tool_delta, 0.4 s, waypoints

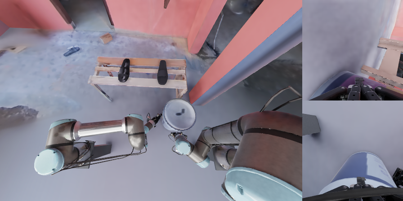R 227 869 47, 17 95 28, -97 12 20, 1. L 117 1128 276, 63 46 63, 13 -86 49, 0. Camera 1178, 0 92 38, 100 1 0

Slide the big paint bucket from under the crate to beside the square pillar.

R497554510517501533499 L514518538507469516499
